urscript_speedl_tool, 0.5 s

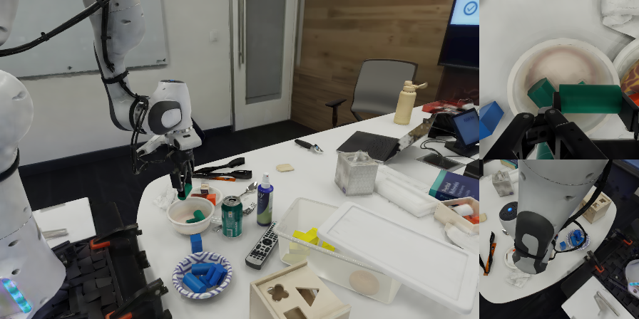R -179 508 827, 1 100 -2, 20 2 98, 60. Camera 628, 0 44 90, 100 1 0

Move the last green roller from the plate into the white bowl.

speedl(in_tool([-0.003, -0.029, 0.035, 0.00, 0.00, -0.03]), a=5)
rq_move(197)
